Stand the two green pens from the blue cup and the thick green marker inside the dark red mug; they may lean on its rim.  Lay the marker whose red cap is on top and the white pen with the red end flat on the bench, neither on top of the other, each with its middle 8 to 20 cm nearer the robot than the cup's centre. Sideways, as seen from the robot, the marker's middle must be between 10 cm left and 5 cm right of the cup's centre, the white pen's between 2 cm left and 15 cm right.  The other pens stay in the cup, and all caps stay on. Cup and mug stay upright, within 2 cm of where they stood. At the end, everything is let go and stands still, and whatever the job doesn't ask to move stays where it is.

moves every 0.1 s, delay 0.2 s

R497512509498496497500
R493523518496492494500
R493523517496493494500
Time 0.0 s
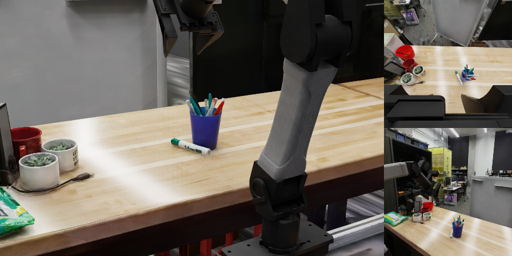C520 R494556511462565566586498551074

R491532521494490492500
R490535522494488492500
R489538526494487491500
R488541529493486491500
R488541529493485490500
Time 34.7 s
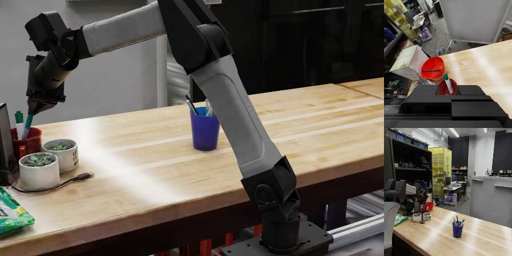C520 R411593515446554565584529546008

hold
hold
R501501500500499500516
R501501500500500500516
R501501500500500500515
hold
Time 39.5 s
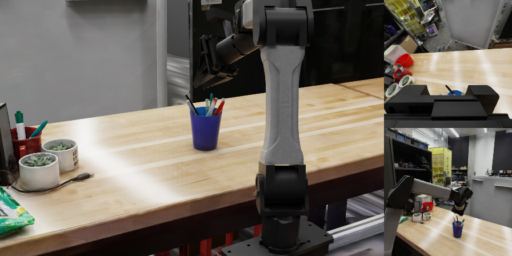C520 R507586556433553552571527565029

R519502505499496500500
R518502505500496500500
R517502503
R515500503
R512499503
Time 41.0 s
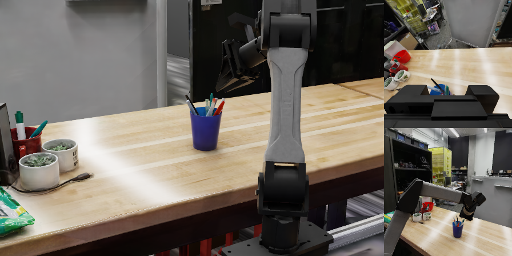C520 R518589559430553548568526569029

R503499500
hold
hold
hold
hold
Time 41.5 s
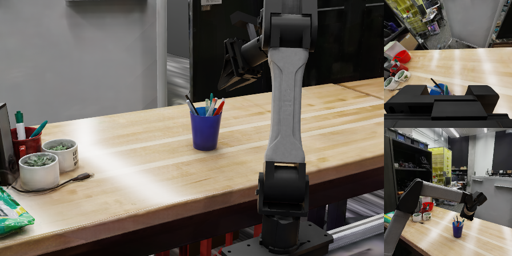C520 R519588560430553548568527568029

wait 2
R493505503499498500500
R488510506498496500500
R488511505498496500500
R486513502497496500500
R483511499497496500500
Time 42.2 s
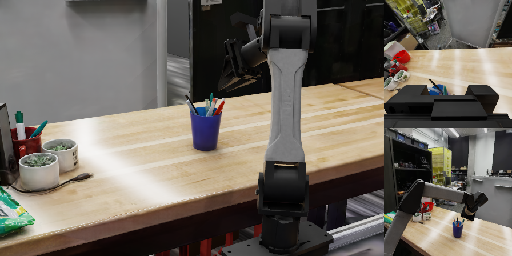C520 R519591562430554547567528569029

R481509500498496500500
R483507500499496500500
R486507500499497500500
R488507501
R488507501499497500500
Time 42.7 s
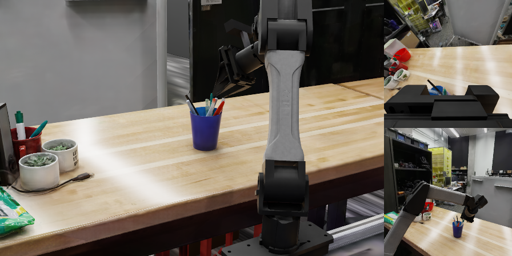C520 R516594562428555543565530570029

R487507501
R488506501
R489504499
R491501500
R492501500
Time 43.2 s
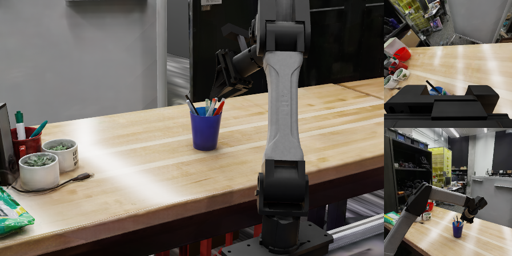C520 R514596563428555542564531570029

R492501500
R492501500
R493501500
R496501500
R499501501
R501501501
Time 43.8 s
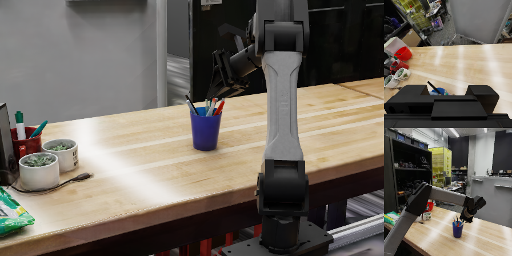C520 R512596562427555541563531571029

R501502501
R501501501
R501501501
R501502500
R501502500
R501502499
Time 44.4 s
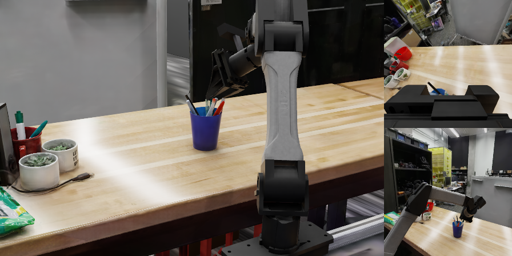C520 R512596563427555541563530572029

R501502499
R501502499
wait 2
R501501499499500500471
R501501499499500500471
R501501500499500500485
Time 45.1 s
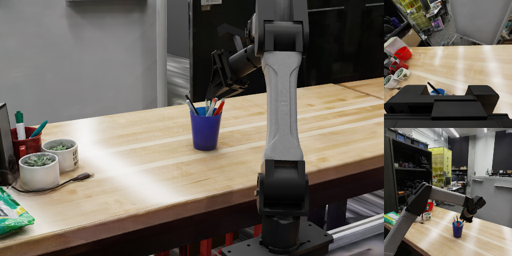C520 R512596563427555541563530572011

R501501500499500500493
R500501500499500500493
R500501499499500500493
R500487502503500499493
R500473504506500499493
R499455506511500499493
R498437507516500499493
R497422504520500499493
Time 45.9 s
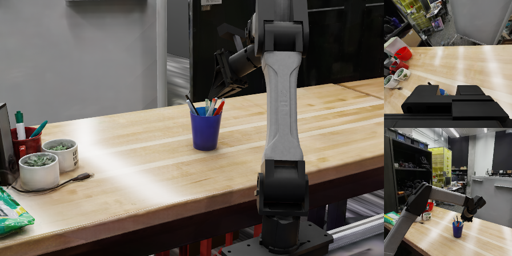C520 R512595563427554542563529572007

R497429500518500499493
R496418498521500499493
R492410493523499500493
R492425494519499500493
R489418490521499500493
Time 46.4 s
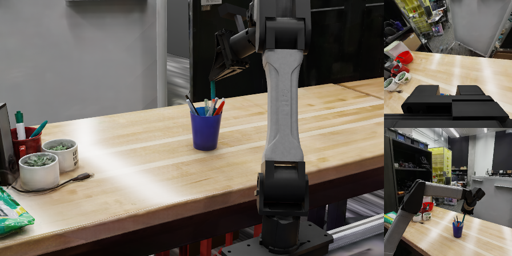C520 R512578564427547549563517576007

R477430485518499502493
R465441479515499504493
R457450476513499505493
R467463481510500504493
R470470484509502505493
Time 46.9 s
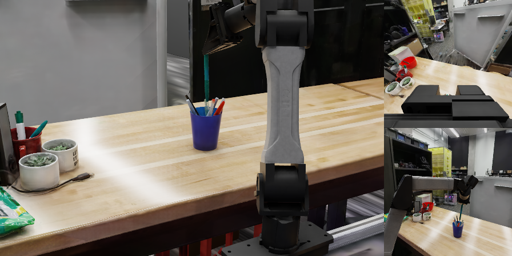C520 R501563558424539552559510580007

R471472484509503505493
R466471480509503506493
R469466483510502506493
R468464483512502507493
R469465483512503507493
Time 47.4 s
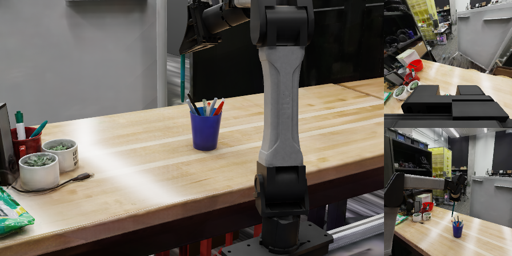C520 R489564551422536551558513580007

R465468480511502507493
R470468483510502507493
R471468484510502508493
R471469483510503508493
R466470479510503509493
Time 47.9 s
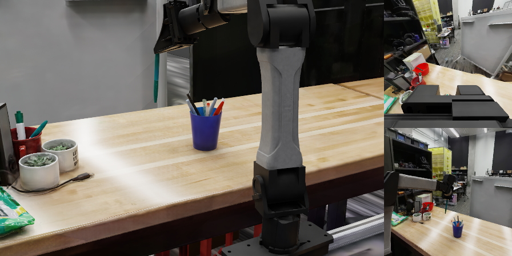C520 R475562545420530551557512581007

R471470481510502508493
R472469482510502509493
R472469483510503509493
R467470480510503510493
R472470481509502509493
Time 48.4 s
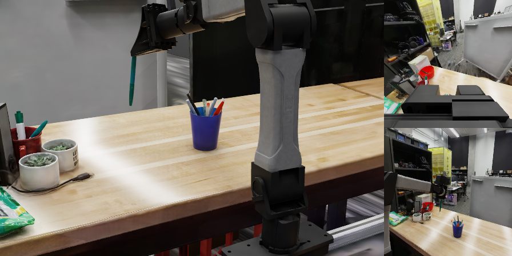C520 R463563539418526551556513582007

R473471482509503510493
R474471483509504511493
R469473480509503511493
R474471482509502510493
R474471483509503511493
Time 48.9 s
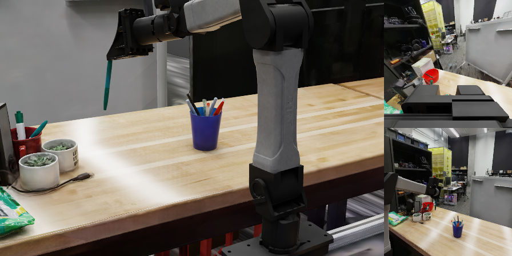C520 R447564529416520550553513584007

R473475485508504511493
R468482481507503511493
R473484484506502510493
R472489487505502510493
R471495489504503509493
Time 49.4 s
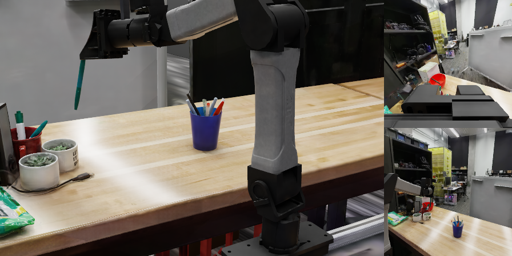C520 R435561522414510550550512586007

R467498485504503509493
R472496485503502508493
R477494487503502509493
R483490492503503509493
R484490493503503509493
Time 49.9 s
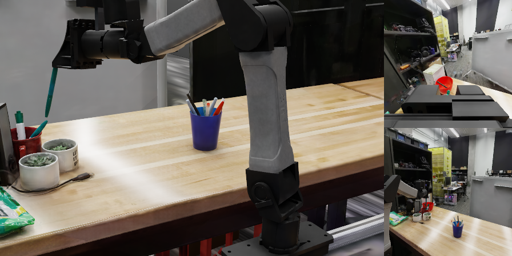C520 R423565516413505549549512586007

R485491492503502508493
R487491492503502507493
R490490494502502506493
R492489494502502506493
R492489495502502506493
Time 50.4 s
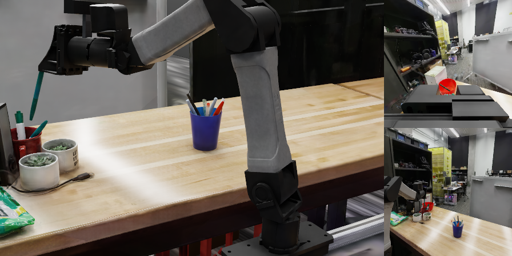C520 R418566514413501550549513586007

R491488494502501506493
R491488494502501506493
R493487495502501506493
R495484497502501506493
R497483498502501506493
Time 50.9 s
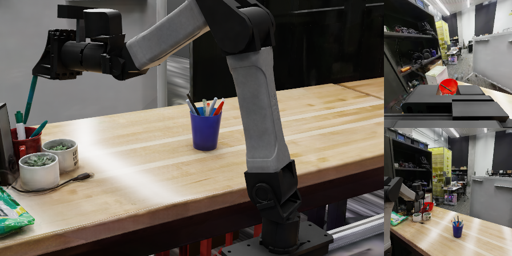C520 R415568512413501550550513586007

R498482498502501506493
R498483498502501506493
R498483498502501506493
R498485498502501505493
R499489498501500503493
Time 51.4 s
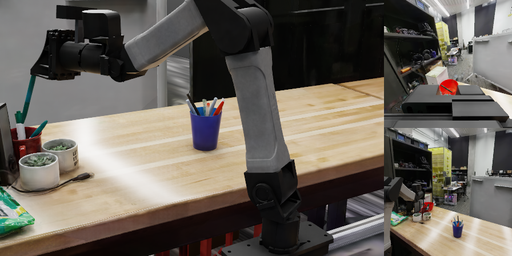C520 R414567512414498551550513586007

R500492499
R501494500
R501494500
R501494500
R501494500
R501494500
R501494500
R501494500
R501494500
R501495500
R501495500
R501496499
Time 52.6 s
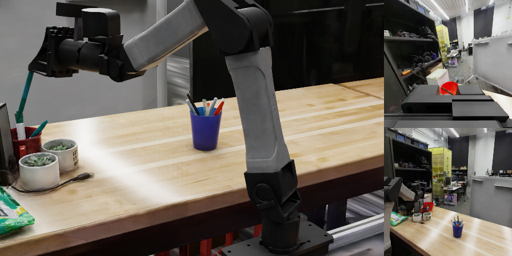C520 R414565512414496551550514586007

R501497499
R501498499
hold
hold
R500503500
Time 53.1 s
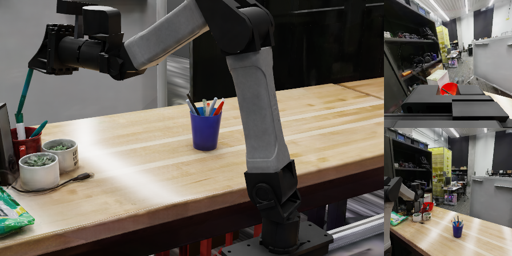C520 R414564512414495551550514586007

R500503500
R500503500
R500503500
R500503500
R500503500
R496514501499500498493
R492525501497500496493
R490540503496500493493
R487554504494500491493
R488554504494500491493
R489557503494500490493
R491551502495500492493
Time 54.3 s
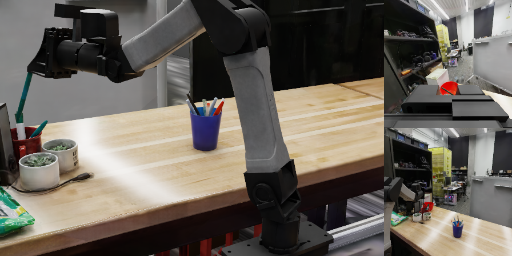C520 R412572513414500551550514585007

R491547502495500493493
R492541501496500494493
R492537501497500494493
R492533501497500495493
R492533501497500495493
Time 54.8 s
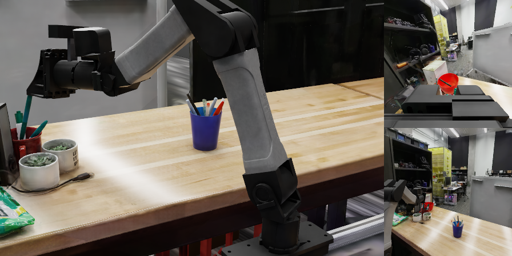C520 R411580513414507551551514585007

R493534501497500495493
R494534500497500495493
R494533500497500495493
R494532500497500495493
R494531500497500495493
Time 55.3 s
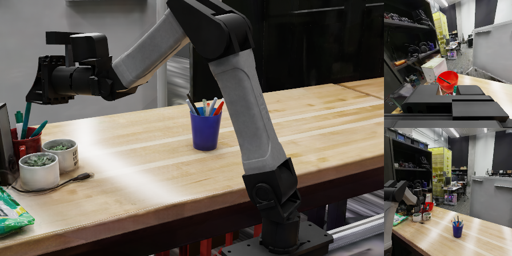C520 R410585514414509550551514585007

R495529499497500496493
R495527499498500496493
R496526499498500496493
R496525499498500496493
R496525499498500496493
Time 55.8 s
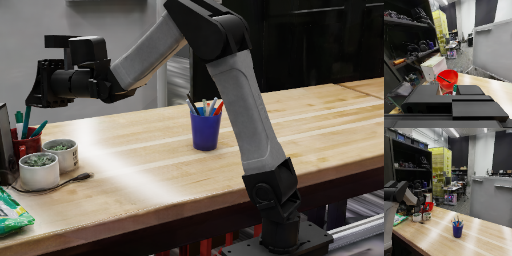C520 R410586514414510550551514585007

R496525499498500496493
R497522499498500497493
R498513499
R500502500
R500497501
R500497500
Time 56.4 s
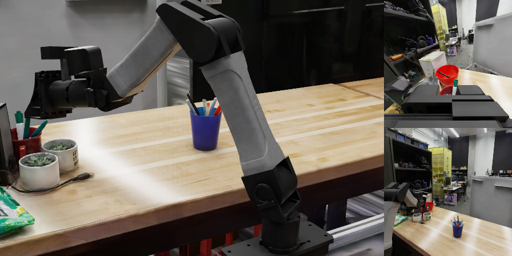C520 R409593514415515550552514584007

R500497500
R500497500
R500497500
R500497500
R500497500
R500497500
R500498500
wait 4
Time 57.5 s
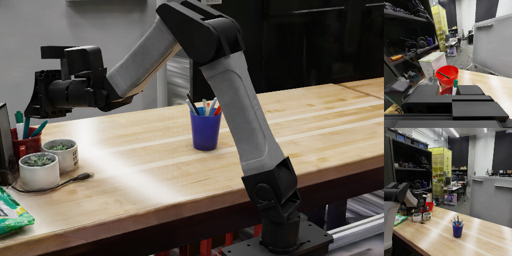C520 R408592514415514550552514584007

hold
R501500500500500500517
R501500500500500499517
R501500500500500499516
hold
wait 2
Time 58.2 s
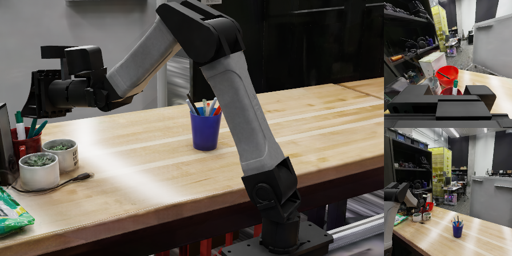C520 R408592514414513550552514584024

hold
R513489495500500501500
R526476490501501502500
R540476492501502503500
R545475499502504505500
R546483505501504505500
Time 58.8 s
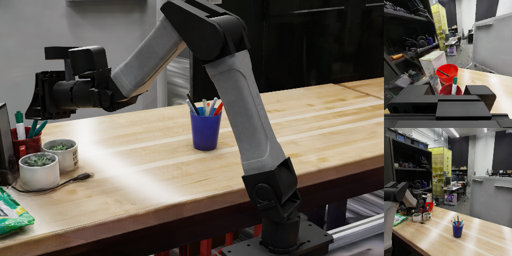C520 R416589510415514550552514584024

R548493512501505505500
R547497512500505505500
R545495509500504505500
R529489505501502506500
R528486505502501507500
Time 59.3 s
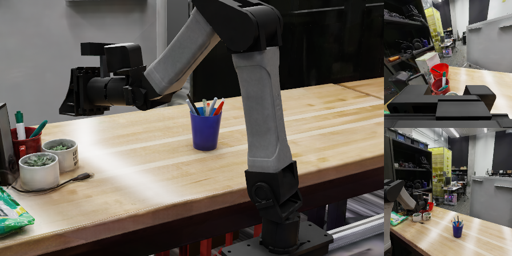C520 R435591514420514558560515579024

R532487505502501507500
R542492506501502506500
R531492505501502505500
R529491505501501505500
R531491504501501506500
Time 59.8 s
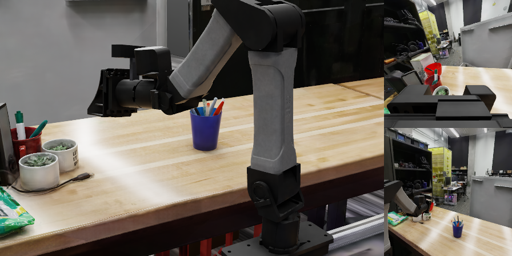C520 R449590517423511563564518575024

R539495503501501505500
R532494505501501505500
R530493505501501505505
R531493504501500505505
R538495503501501505500
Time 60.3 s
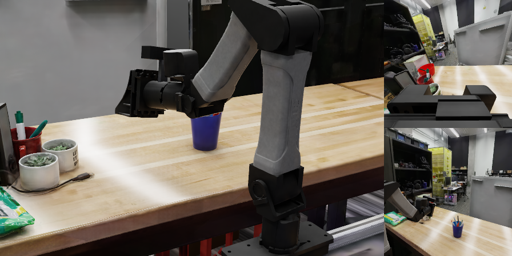C520 R461591520426510567567520572026

R530494504501501504500
R528495503501500504500
R530495503501499504500
R538497504501500504500
R529497503501500504500
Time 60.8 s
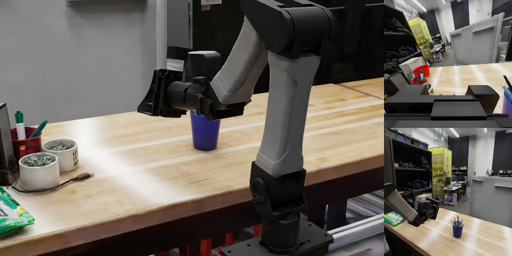C520 R475591523429509570570522568029

R527496502501499504500
R528496503501499504500
R537497505501500504500
R529496504502500503500
R526496503502498503500
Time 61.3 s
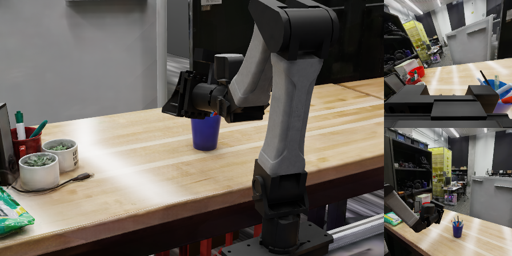C520 R492592528435508575574525562029

R527497504502498503500
R535500507501499503500
R527502505
R525505506499498502500
R526505509499498503500
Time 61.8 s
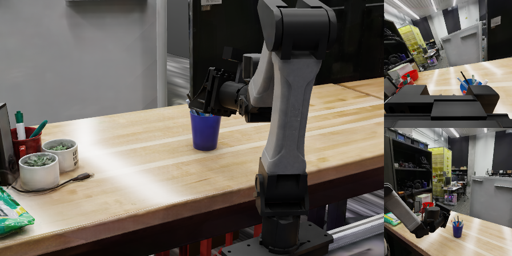C520 R505591532438505578577526559029

R531504513499499503500
R527499514
R519493514503498502500
R515492514503497502500
R516495514502498501500
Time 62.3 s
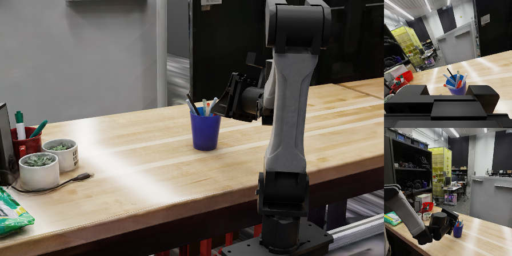C520 R515594536440505579577530557029

R516496512
R513497510
R510499508
R510500508500498501500
R510500507
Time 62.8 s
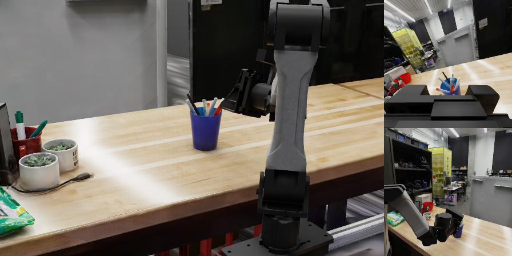C520 R520593539440504580577529557029

R510499508
R510500508501499501500
R508500506
R505500504
R504497504
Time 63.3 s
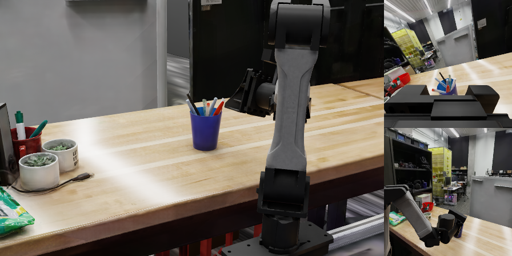C520 R523594541440504580577530556029

R503497504
R503497504
R503497504
R503498503
R502498502
hold
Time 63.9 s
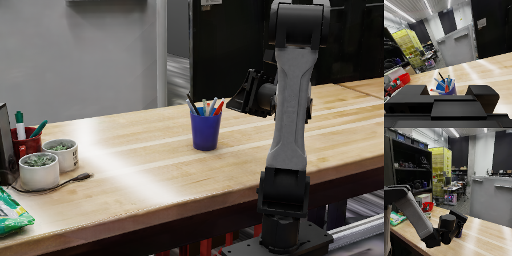C520 R524593542439503580576530557029

hold
hold
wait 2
R494501506500498500500
R488501511500497500500
R487501511500497500500
